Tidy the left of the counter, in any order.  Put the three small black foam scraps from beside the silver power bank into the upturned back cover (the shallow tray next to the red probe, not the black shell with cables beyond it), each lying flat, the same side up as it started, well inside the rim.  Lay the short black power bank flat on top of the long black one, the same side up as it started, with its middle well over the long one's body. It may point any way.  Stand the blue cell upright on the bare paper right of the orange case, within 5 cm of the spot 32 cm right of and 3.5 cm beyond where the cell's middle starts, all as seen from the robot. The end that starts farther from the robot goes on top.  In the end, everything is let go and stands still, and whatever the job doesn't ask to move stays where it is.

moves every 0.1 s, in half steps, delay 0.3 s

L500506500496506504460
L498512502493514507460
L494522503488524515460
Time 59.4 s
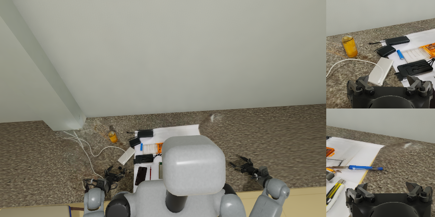C549 R617775367468558575591497542090e589757240 L420775354515558580598503480089e425732210

L490528503484530518469e384450534
L490532503480534520481e368434551
L488538503477538524491
L488538503477540524500
L488538503477540524500
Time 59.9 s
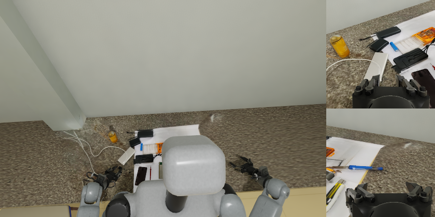C549 R617775367468558575591497542090e589757240 L420780355524569568590511457031e407725218

L488540503477540524500
L490540501477540524500e413426602
L490540501477538524500e424422609
L490538501478540522500
L490538503478540522500
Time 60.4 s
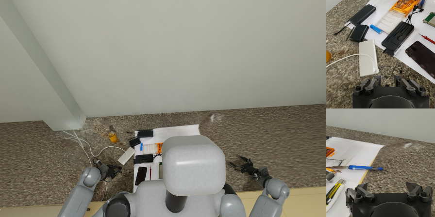C549 R617775367468558575591497542090e589757240 L417789356527586543565517426029e381709240

L486540503477540524500
L488544501477540524500
L488548501479538524500
L488552499480534522500
L490552499482530518500
